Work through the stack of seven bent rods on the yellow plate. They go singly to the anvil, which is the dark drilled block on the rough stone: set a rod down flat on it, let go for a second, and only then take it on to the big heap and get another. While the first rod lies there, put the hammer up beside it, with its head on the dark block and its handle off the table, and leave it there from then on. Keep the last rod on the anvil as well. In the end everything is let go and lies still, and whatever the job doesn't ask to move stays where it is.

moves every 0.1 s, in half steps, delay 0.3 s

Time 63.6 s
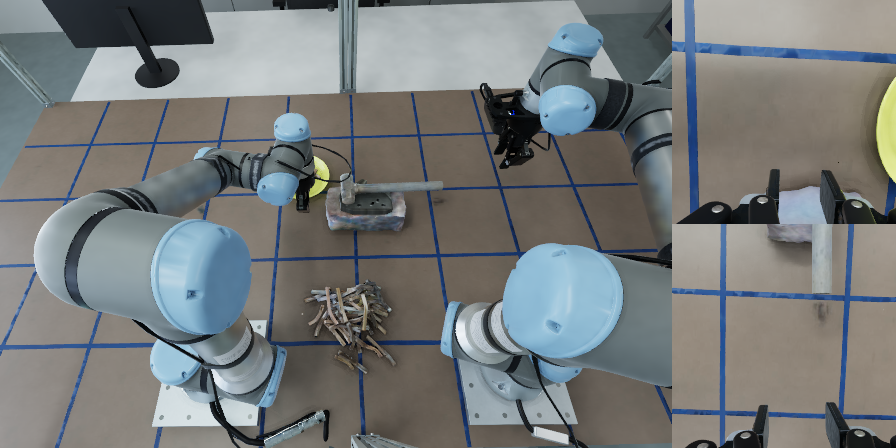C560 R593677393497600501493499600042 L467720395500600500485500599030

L443544715502374500500
L452554675502404500500
L462560637500434498500
L475548588500462498500
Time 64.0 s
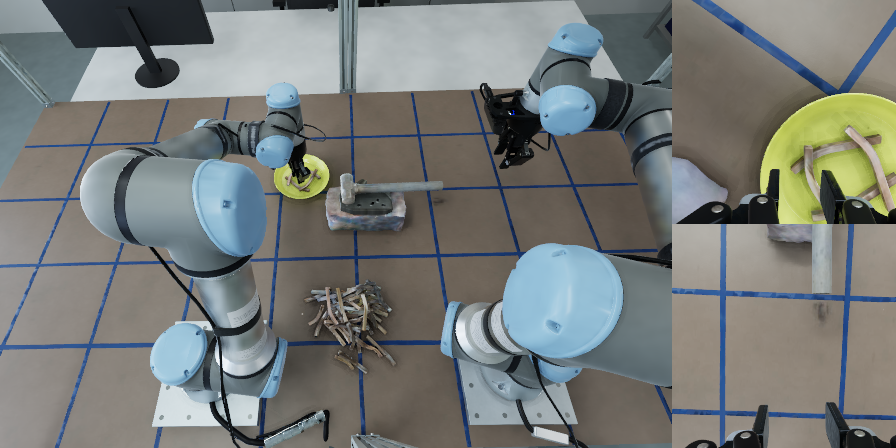C560 R593677393497600501493499600042 L459724424500600500432500573030

L485534554500480498500
L492520530500492500500
L494510516
L496504508
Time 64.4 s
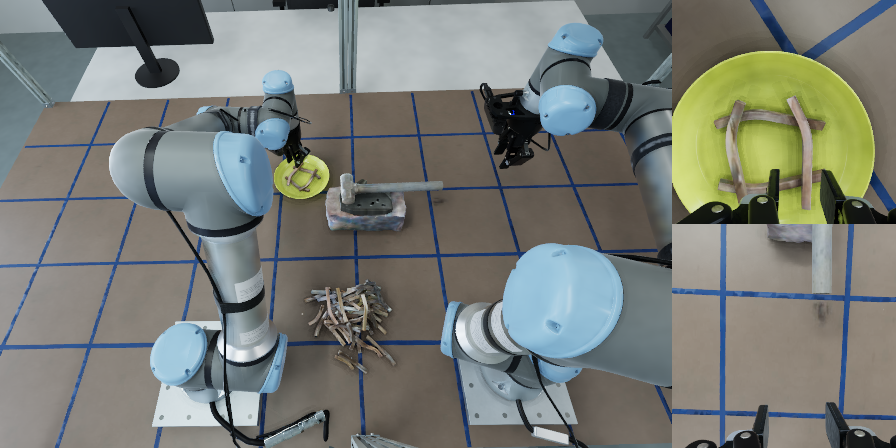C560 R593677393497600501493499600042 L456730437500600500418500557030

L496500506
L498500504
hold
hold
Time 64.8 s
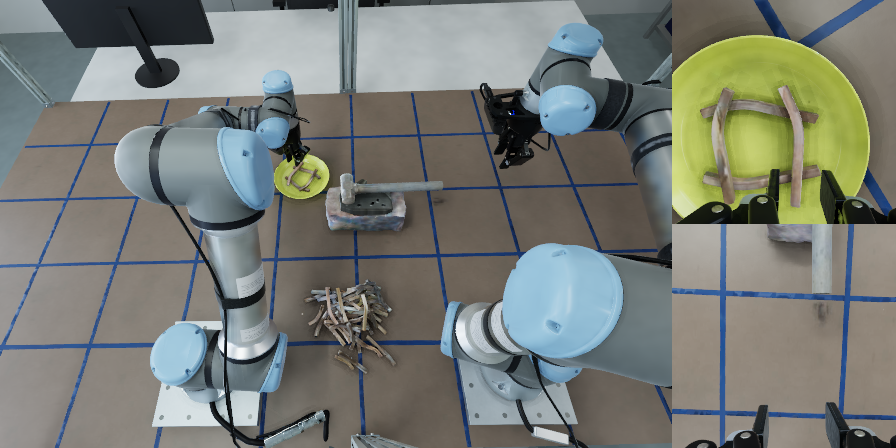C560 R593677393497600501493499600042 L455731438500600500417500556030

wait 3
L496516492500498500500
L494532486
L492550482500496500500
L492564482
L494562486
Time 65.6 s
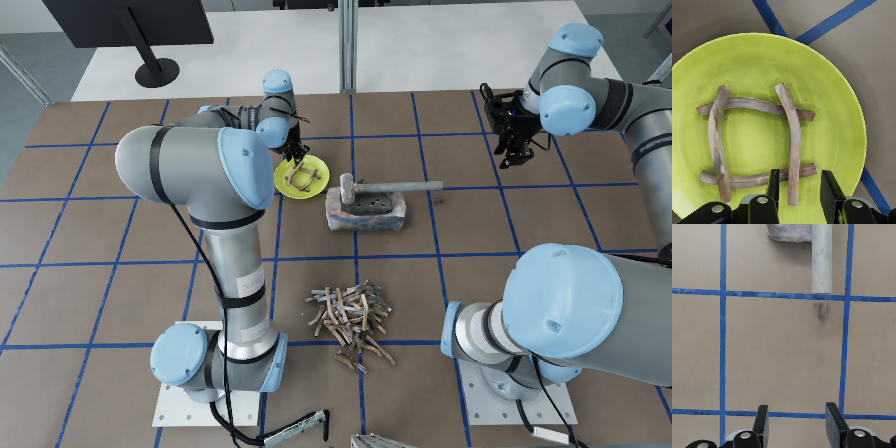C560 R593677393497600501493499600042 L455731439500600500417500556030

L496558490
L498542494
L498528496
L498518496
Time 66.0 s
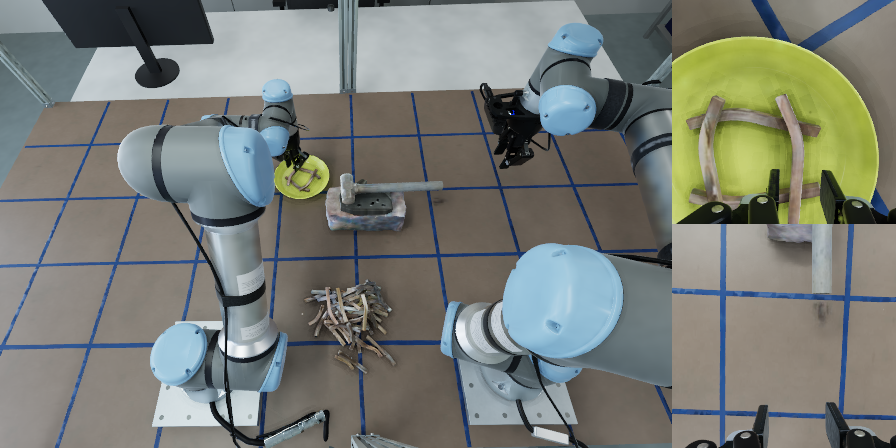C560 R593677393497600501493499600042 L454738437500600500417500555030

L498510496
L500506496500498500470
L500504498500498500470
L500502498500498500470
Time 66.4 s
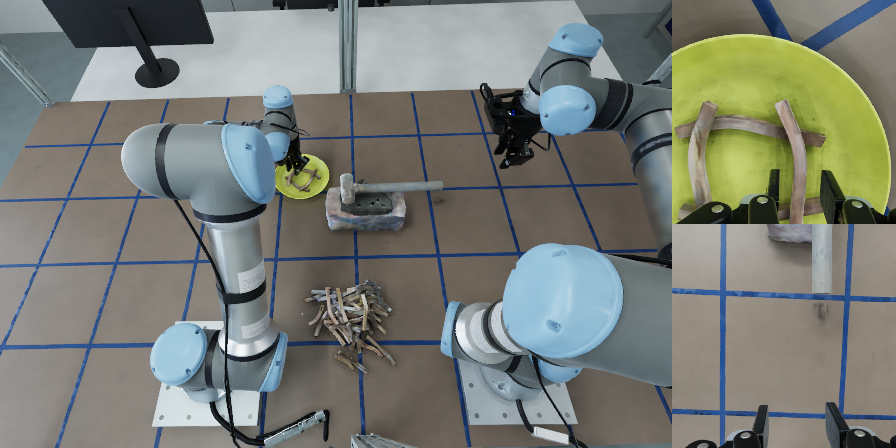C560 R593677393497600501493499600042 L454741436500600500416500555030

hold
L500500500500500500485
L500500500500500500492
L500500500500500500492
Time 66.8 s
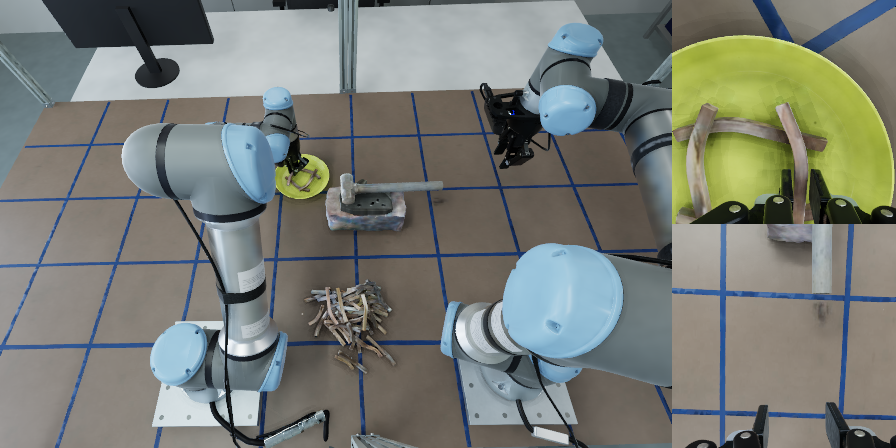C560 R593677393497600501493499600042 L454742436500600500416500554009

L504478498500502500492
L508458496
L532420478500518500492
L555384461500532500492
L581358445500546500492
L599344431500556500492
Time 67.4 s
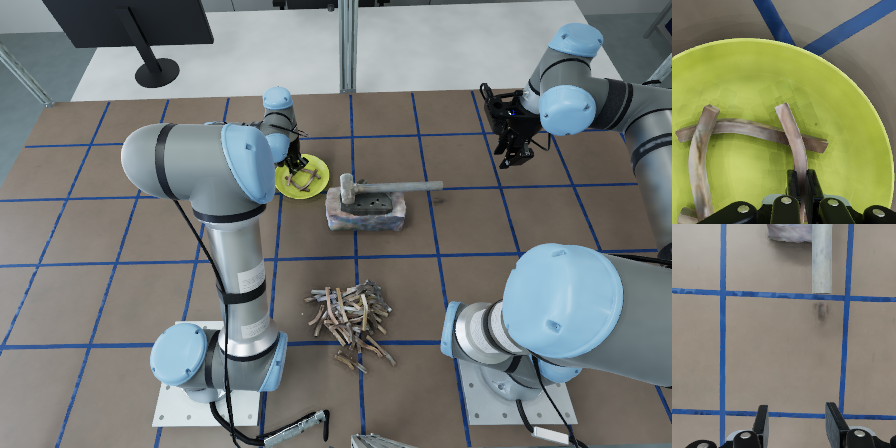C560 R593677393497600501493499600042 L455738435500600500417500556009

L613338421500562498492
L621336414502564498492
L627340410502566498492
L633342406502566500492
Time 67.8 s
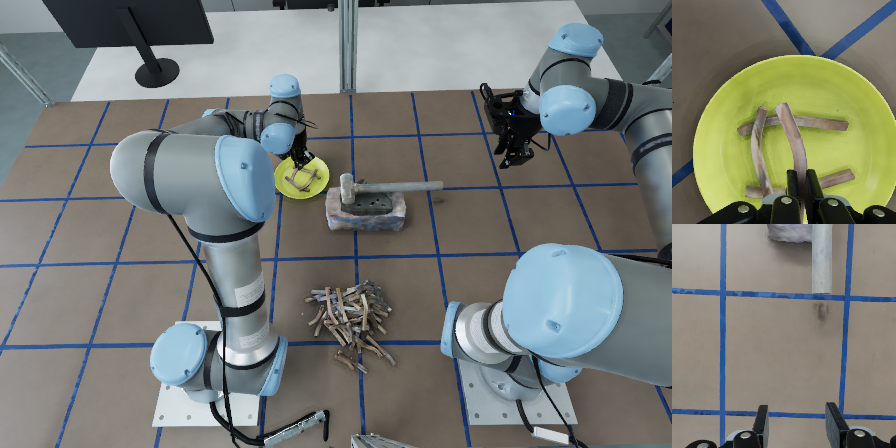C560 R593677393497600501493499600042 L464724429500600499428500569009

L637348402502568500492
L641354398500568500492
L645366394500572500492
L651376390500574500492
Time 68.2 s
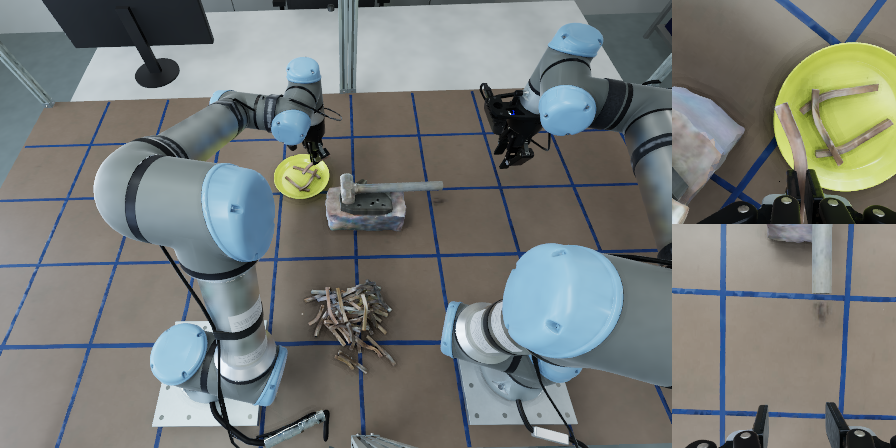C560 R593677393497600501493499600042 L479705418500600500449500586009

L658408384500578500492
L664436378502580500492
L653502386502576500492
L639558396502568500492
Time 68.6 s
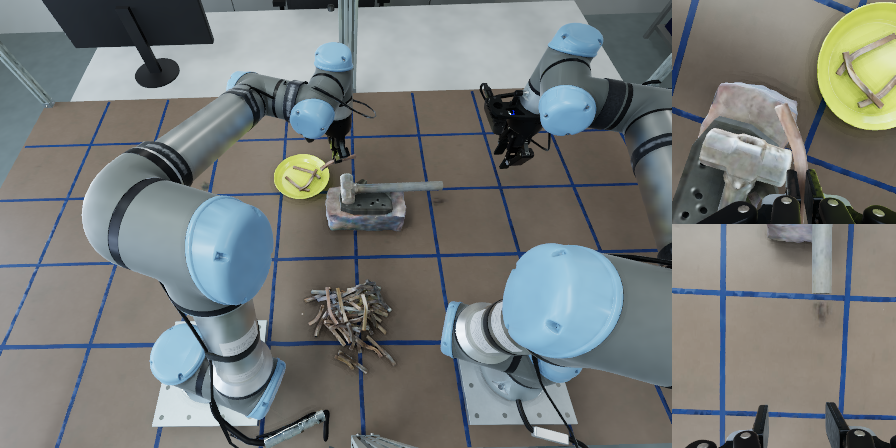C560 R593677393497600501493499600042 L496690405500600499477501597009

L607612423500550500492
L577652443500532500492
L550648463500518500492
L528632478500510500492
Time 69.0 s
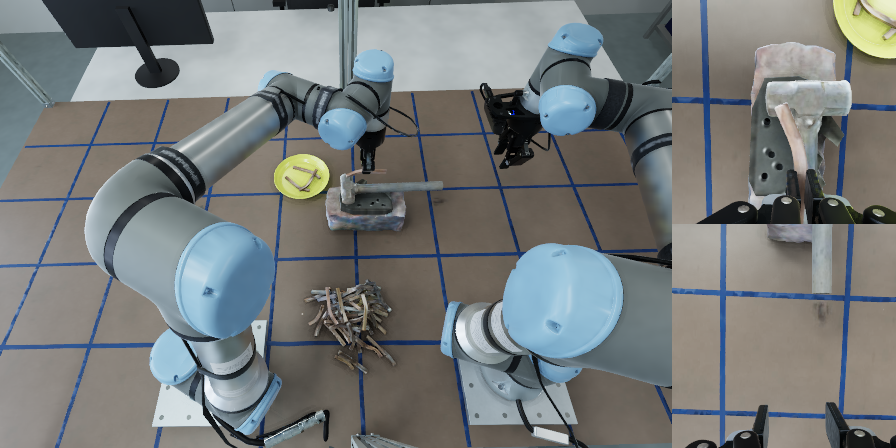C560 R593677393497600501493499600042 L514692392500600500507500600009

L516604486
L508580492
L504552496
L502532498
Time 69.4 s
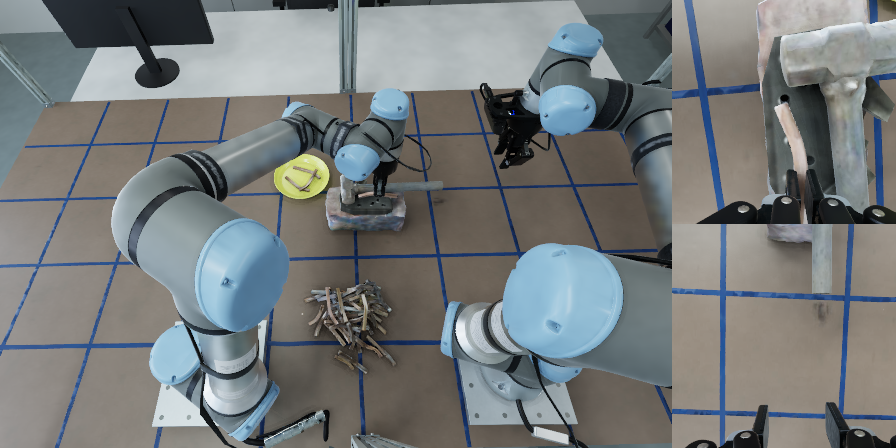C560 R593677393497600501493499600042 L520709388500600500514500599009

L502516498
L502508498
L502502500500500500522
L502500500500500500522
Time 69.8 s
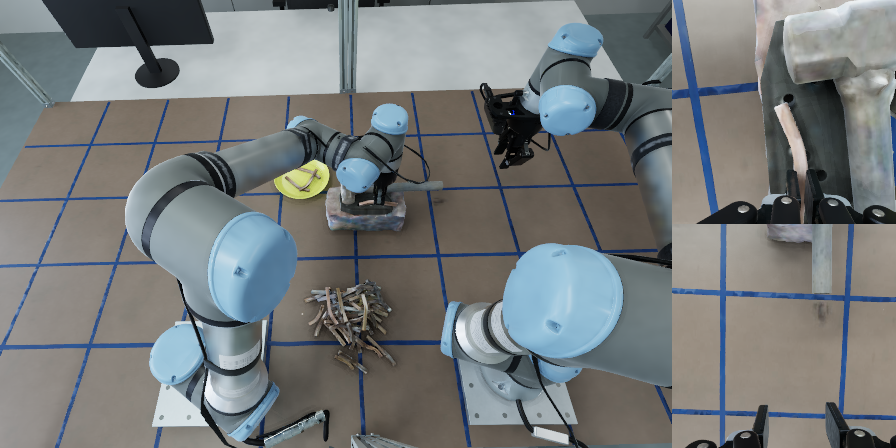C560 R593677393497600501493499600042 L520715388500600500514500599009

L502498500500500500522
L500500500500500500522
L500500500500500500512
hold
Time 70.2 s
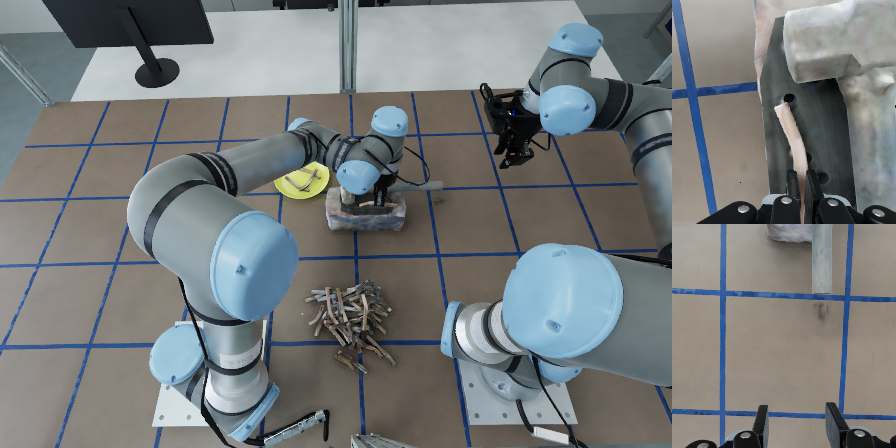C560 R593677393497600501493499600042 L520716388500600500515500599025

hold
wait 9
L500498500500500500470
L500498500500500500470
L500498500500500500470
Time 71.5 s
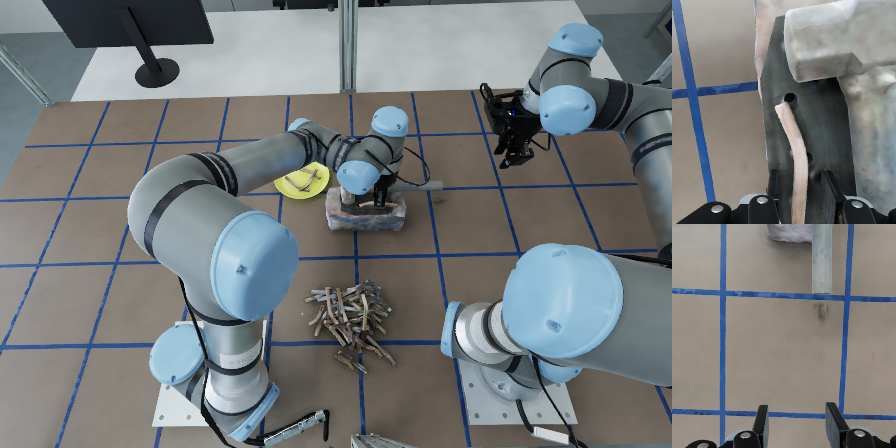C560 R593677393497600501493499600042 L520716388500600500515500599030

hold
L500498500500500500485
L500498500500500498492
L500498500500500498492
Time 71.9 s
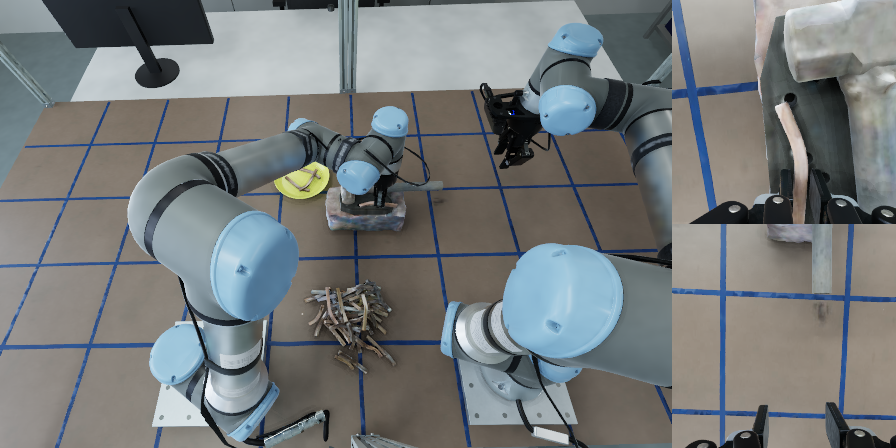C560 R593677393497600501493499600042 L520716388500600500515500599009

L500498502500500498492
L502500500
hold
hold
hold
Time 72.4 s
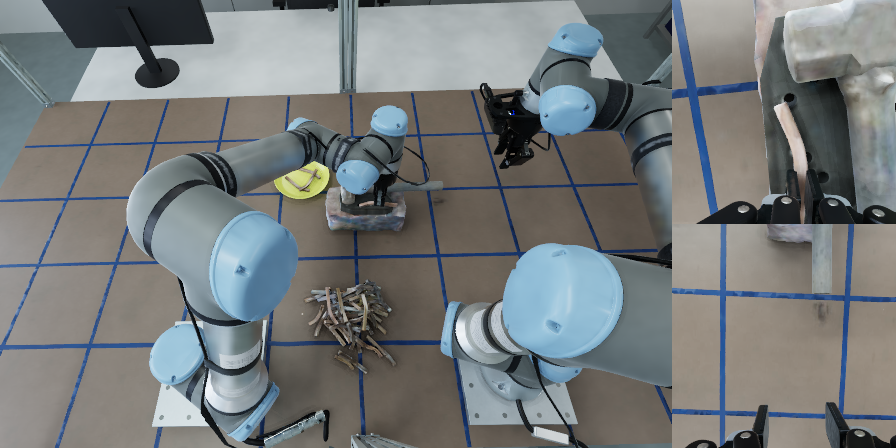C560 R593677393497600501493499600042 L520716388500600500515500599009

L500480500
L500460500
L496412492500504502492
L496372484500508502492
L485352450500532502492
L477346418500554500492
